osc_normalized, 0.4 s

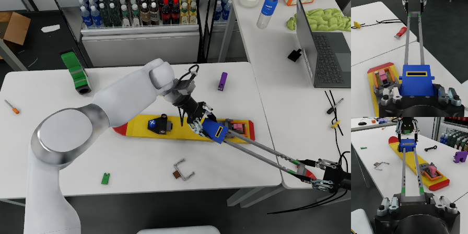R 368 -365 138, 44 74 -51, 86 -51 0, 48. L 513 -107 130, -35 -62 -70, -87 49 0, 60. Camera 168 37 896, 47 -1 -88, -3 -100 0

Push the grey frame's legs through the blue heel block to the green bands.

[0.013, 0.022, 0.000, 0.000, 0.000, 0.000, 0.25, 0.012, 0.006, -0.004, 0.000, 0.000, 0.000, -0.01]
